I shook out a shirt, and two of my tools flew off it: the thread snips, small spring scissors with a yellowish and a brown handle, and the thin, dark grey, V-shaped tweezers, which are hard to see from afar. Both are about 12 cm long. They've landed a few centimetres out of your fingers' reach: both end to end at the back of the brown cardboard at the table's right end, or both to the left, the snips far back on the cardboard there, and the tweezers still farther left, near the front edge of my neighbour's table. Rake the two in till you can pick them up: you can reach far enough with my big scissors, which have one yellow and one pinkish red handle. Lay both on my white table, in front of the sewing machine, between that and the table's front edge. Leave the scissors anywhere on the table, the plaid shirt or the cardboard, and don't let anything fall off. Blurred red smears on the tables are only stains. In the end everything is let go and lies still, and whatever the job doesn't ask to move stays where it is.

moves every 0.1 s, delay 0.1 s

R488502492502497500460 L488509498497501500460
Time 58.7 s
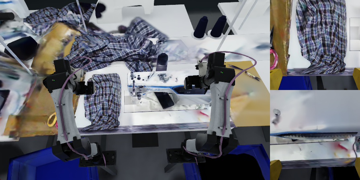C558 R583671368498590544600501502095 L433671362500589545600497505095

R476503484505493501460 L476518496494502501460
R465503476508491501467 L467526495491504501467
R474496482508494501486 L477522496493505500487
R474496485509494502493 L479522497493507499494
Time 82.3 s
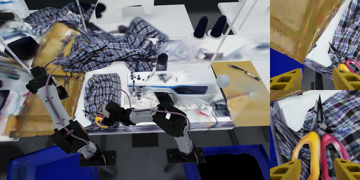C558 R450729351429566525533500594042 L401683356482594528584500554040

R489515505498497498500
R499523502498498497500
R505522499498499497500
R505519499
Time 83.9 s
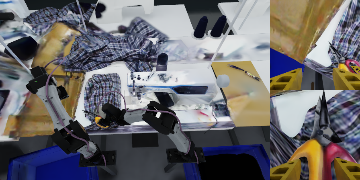C558 R444739353428566523530500595042 L401683356482594528584500554040

R508512499
R508511499
R508511499
R508512499
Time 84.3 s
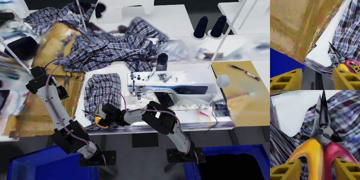C558 R444739353428565523530500595042 L401683356482594528584500554040

R508511499
R508511498
R506510497
R505507498
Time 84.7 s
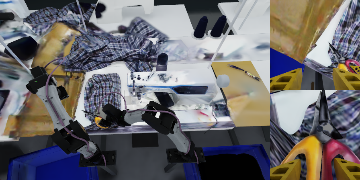C558 R444740352428566522530500595042 L401683356482595527584500554040

R504507498
R504506499
R504506499
R504506499
R504506499
R504505499
R504505500
R504505500
R503505500
R503505500
R503505500
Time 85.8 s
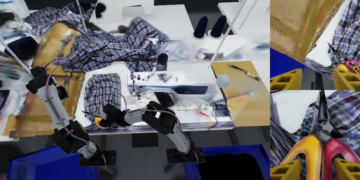C558 R444741352428566521529501596042 L401683356482595527584500554040

R503505500
R503505500
R503504500
R503504500
R503504500
R502504500
R502503500
R502503500
R502503500
R502503500
R502503499
R502503499
R501503499
R501502499
R501502499
R501502499
R501502499
R501502499500500500460
R501502500500500500460
R501502500500500500469
R501501500500500500469
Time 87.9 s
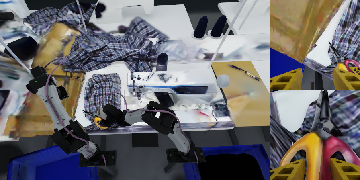C558 R445741352428566521529501596032 L401683356482595527584500554040

R500501500500500500469
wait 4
R500492500
R500483500
R501475500
R501466500
R509448494
R514430490
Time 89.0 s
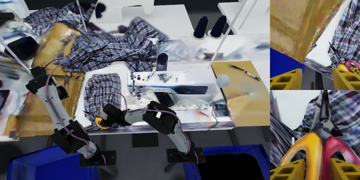C558 R447741351431569520529502596032 L401683356482595527584500554040

R517414487503500505490
R505420493505500510490
R490427500507500514490
R487417500508500518490
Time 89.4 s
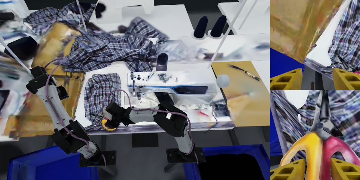C558 R458735346441579516530503595032 L401683356482595527584500554040

R482419501508500519490
R479418504509499521490
R473424507509499523490
R470430508509499523490
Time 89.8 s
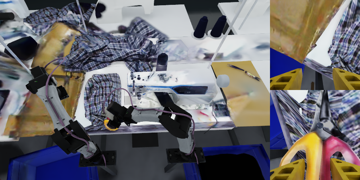C558 R462732344444581515531503595032 L401683356482595527584500554040

R469430508510499523490
R468429508510499524490
R469431509510500523490
R470438509509500522490
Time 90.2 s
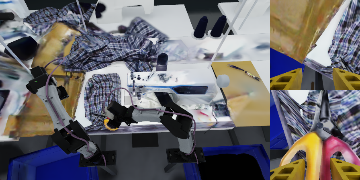C558 R461727345441579517530503595032 L401683356482595527584500554040

R474451508508500518490
R481469506505500513490
R489486504503500507490
R494495503502500504490
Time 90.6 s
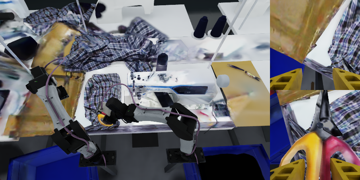C558 R456716346431570521530501595032 L401683356482595527584500554040

R496497502
R497499501
hold
R500503500
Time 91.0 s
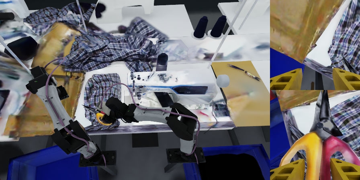C558 R454714347429567522530501595032 L401683356482595527584500554040

R501504499
R501504499
R501504499
R501504499
R501504500
R501504500
R520489499500504500490
R539474498501508502490
R555460496501511503490
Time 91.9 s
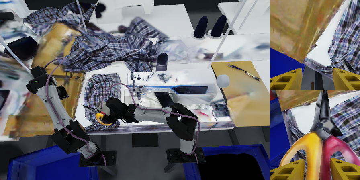C558 R456714346429567522531501595032 L401683356482595527584500554040

R561447498502513505490
R560447500502514505490
R564459502501515502490
R567471504499516499490
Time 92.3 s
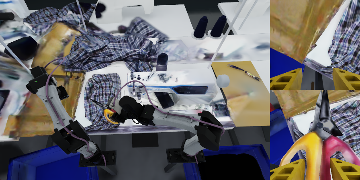C558 R474691343425557534541500591032 L401683356482595527584500554040

R569476505498517497490
R570477508497518497490
R570477510497519496490
R571478513497520495490
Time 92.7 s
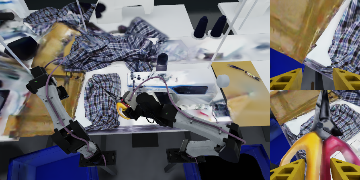C558 R491680344428554544553501585032 L401683356482595527584500554040

R570475515497520495490
R563476515497519496490
R557481512497518497490
R551488509497516496490
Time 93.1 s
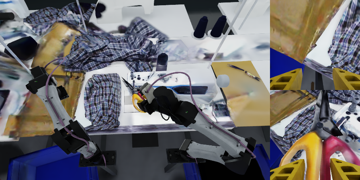C558 R511670349438554557568501573032 L401683356482595527584500554040

R537496505496511496490
R538495505497512497490
R541493505498513498490
R548490507498516498490
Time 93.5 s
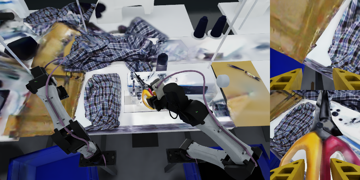C558 R525667352449557564578501562032 L401683356482595527584500554040

R537491504499512499490
R536493502499512499490
R539499502498513498490
R546499503498516498490
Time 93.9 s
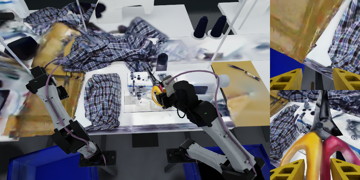C558 R535664354457556571586501551032 L401683356482595527584500554040

R548497502498517499490
R547497501499516499490
R544499501499515499490
R543500500498514499490
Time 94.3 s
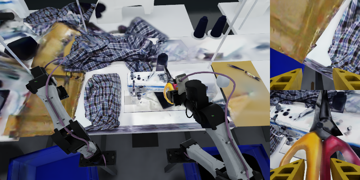C558 R551663356473557578595501532032 L401683356482595527584500554040

R542501500498514499490
R539501500498513499490
R538500500499513499490
R539499500499513500490
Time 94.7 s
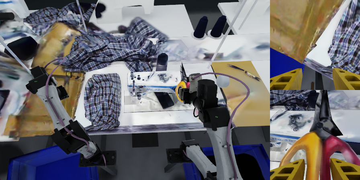C558 R568663357491557581599501510032 L401683356482595527584500554040

R538498501499512500490
R539498501499512500490
R538497501500512500490
R536498503499512500490
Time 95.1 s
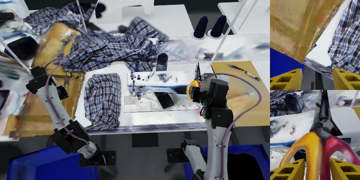C558 R581663357505557582600501493032 L401683356482595527584500554040

R537498505500512500490
R539496506501512499490
R542494506502513499490
R543493507503512499490
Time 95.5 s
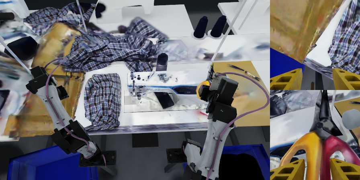C558 R596665358520560578596501474032 L401683356482595527584500554040

R543492509503511499490
R544493509504511499490
R531493508504507498490
R531491507505507498490
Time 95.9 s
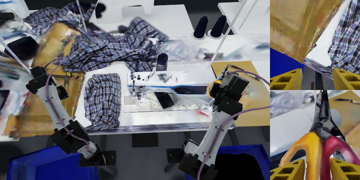C558 R609666359529561574592502461032 L401683356482595527584500554040

R535492508504507498490
R545496509504509499490
R535496508503506499490
R533495508504505498490
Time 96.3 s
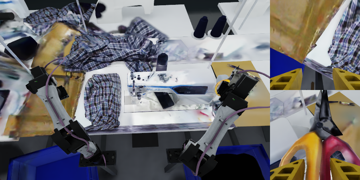C558 R620667361537560571588503452032 L401683356482595527584500554040

R535493509505504498490
R543493510505506498490
R535493509504504498490
R534494509504504498490
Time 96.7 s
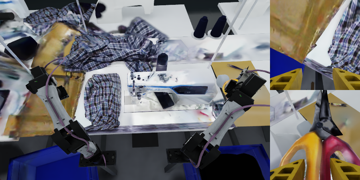C558 R631669363541560569584504446032 L401683356482595527584500554040

R536493509505505498490
R545494509505506499490
R536495508505505499490
R536498508505506500490
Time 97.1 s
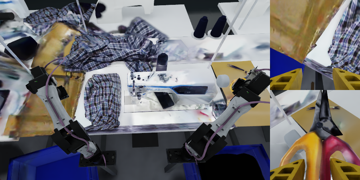C558 R643671365545559567581505441032 L401683356482595527584500554040

R536499509505508501490
R544500510505510502490
R537500507505509501490
R536505506504511503490
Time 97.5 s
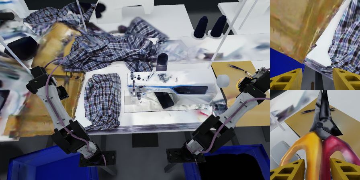C558 R653673369548559565576508436032 L401683356482595527584500554040

R536507507505514505490
R539509509505515506490
R539518509505519509490
R537523508505521511490
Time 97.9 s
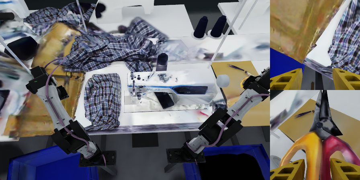C558 R663680372551561560567516427032 L401683356482595527584500554040

R527515505504517508490
R526517506504518509490
R526518508505520510490
R528522511505521511490
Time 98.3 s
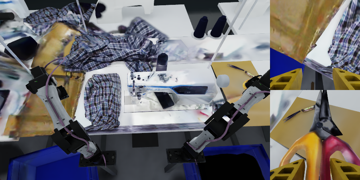C558 R671687374555565552550524417032 L401683356482595527584500554040

R524526510504519512490
R520524507503517511490
R513514503502513508490
R510510501501511507490
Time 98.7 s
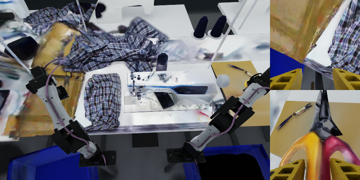C558 R678695378555569546534532411032 L401683356482595527584500554040

R508510501501509506490
R508513501500509506490
R507516501499508507490
R506516500498507506490
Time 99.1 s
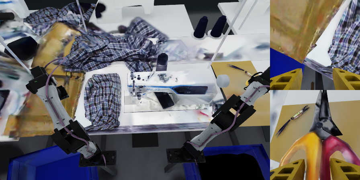C558 R680697379556571544526535410032 L401683356482595527584500554040

R505514500498506506490
R505513499499506505490
R505512500499506505490
R504511499498505504490
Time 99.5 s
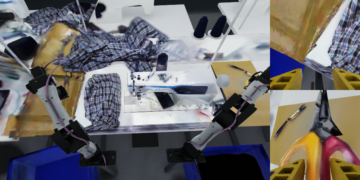C558 R681699380555572542521537409032 L401683356482595527584500554040

R502509498498504504490
R501507497497503503490
R500506497497502502490
R500506497497502502490
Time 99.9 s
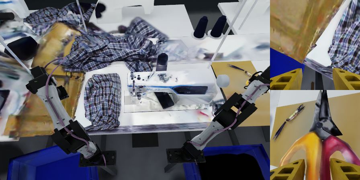C558 R682700380555573541518537409032 L401683356482595527584500554040

R500507497497501502490
R500506497498501502490
R500504498
R500502498
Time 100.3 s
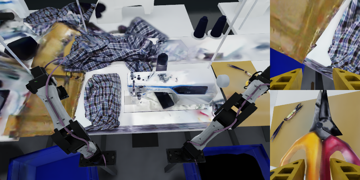C558 R682701380554574539517536408032 L401683356482595527584500554040

hold
hold
hold
R506501509507500504490
R510504517513500508490
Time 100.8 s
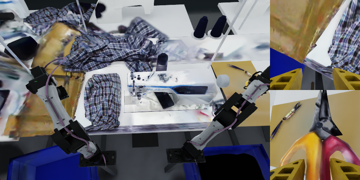C558 R682702380554575539516536408032 L401683356482595527584500554040

R513506525519500512490
R512509528522499514490
R513507527524499515490
R514503529525499514490
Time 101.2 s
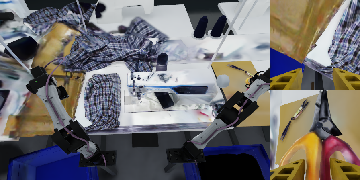C558 R685705387547574549510550414032 L401683356482595527584500554040

R514500531526499514490
R514498533527499513490
R513498532527499514490
R513498531527498514490
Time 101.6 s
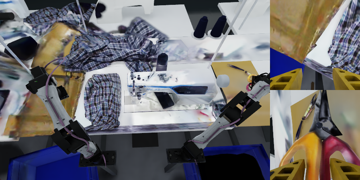C558 R690709395538568563500568427032 L401683356482595527584500554040

R514496531527498514490
R515495531528498513490
R515494531528498513490
R514494530528498513490
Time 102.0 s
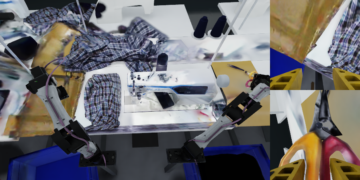C558 R694712404530557577487582444032 L401683356482595527584500554040

R514493530528498513490
R514491529528498513490
R510488520521498508490
R509487517520497507490
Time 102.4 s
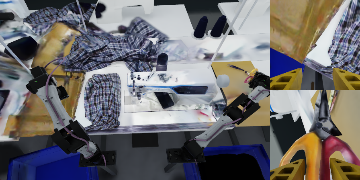C558 R698716414525542587474590464032 L401683356482595527584500554040

R508485516519497506490
R510485517519497505490
R506490511514497504490
R504493509512497504490
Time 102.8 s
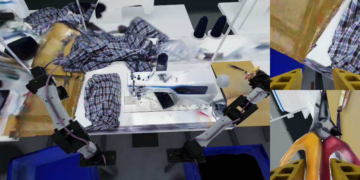C558 R701715419523530592466592478032 L401683356482595527584500554040

R503492508511497503490
R504491509511497502490
R503492508511497501490
R502493508510497502490
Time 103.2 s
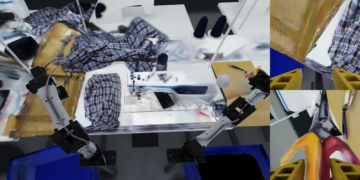C558 R703715422522523595461591487032 L401683356482595527584500554040

R502495508510497502490
R501493507509497501490
R499494504506497499490
R498493501504497499490
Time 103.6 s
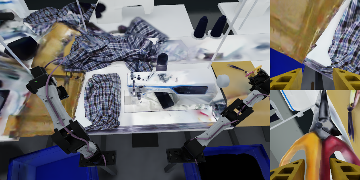C558 R705716424522519596457590492032 L401683356482595527584500554040

R498491500504496497490
R498491500504496497490
R498492501503496496490
R498495501502497497490
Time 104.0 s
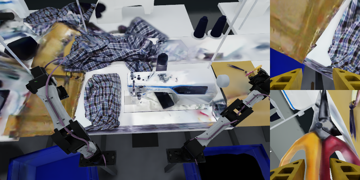C558 R704714424521516597458590494032 L401683356482595527584500554040

hold
hold
R499502500
R500503500
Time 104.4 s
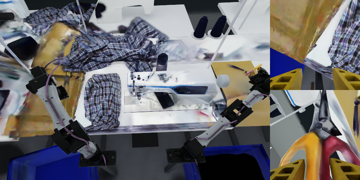C558 R704713425519514597459591494032 L401683356482595527584500554040

R500504500
R501505499
R500505499
R500504499
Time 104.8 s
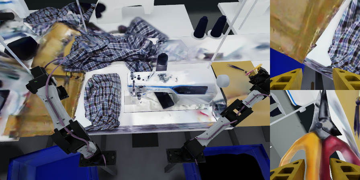C558 R704713425519514597460592495032 L401683356482595527584500554040

R500503500
R501496500
R501494500
R501494500
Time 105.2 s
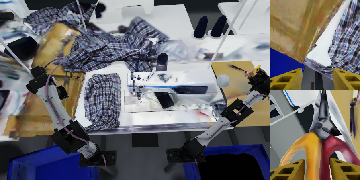C558 R704715425519515597459591494032 L401683356482595527584500554040

R500496500
R500497500
hold
hold
R501498500
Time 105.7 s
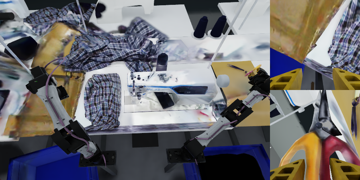C558 R704715425519515597459591494032 L401683356482595527584500554040

R501498500
R501497500
hold
R500503500
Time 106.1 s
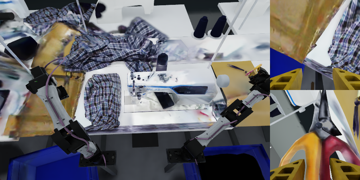C558 R704713425519515597460591494032 L401683356482595527584500554040

R500503500
R500512500502500502490
R501520501503501503490
R501528502504501504490
R501529502504501504490
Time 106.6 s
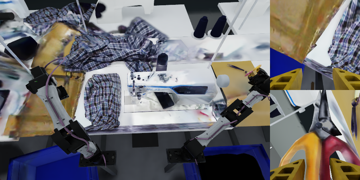C558 R704717425519514597458591495032 L401683356482595527584500554040

R501526501504500503490
R501524500503500502490
R500520500
R499517500
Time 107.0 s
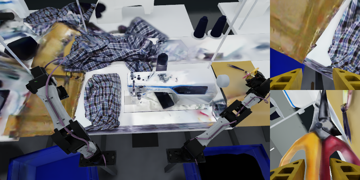C558 R704723425519512597457590497032 L401683356482595527584500554040

R499516500
R499518500
R497519496499500500490
R495519492
